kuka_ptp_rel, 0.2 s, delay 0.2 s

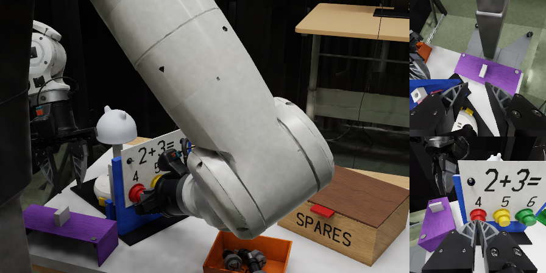R joints -97 -51 58 -84 16 -13 31, 324 -77 93, 42 81 -42, 89 -46 0, 0. L joints 25 -50 16 -91 11 -21 -53, 287 70 118, -28 -29 -91, -36 92 -18, 36. Camera -434 -465 611, 86 30 -42, 33 -94 0

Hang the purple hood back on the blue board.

R: PTP_REL {A1 -0.01, A2 0.01, A3 0.02, A4 -0.09, A5 0.02, A6 0.06, A7 0.00}
L: PTP_REL {A1 -0.68, A2 -1.01, A3 0.81, A4 -1.28, A5 1.45, A6 0.65, A7 -1.61}
L: GRIP(36.3)
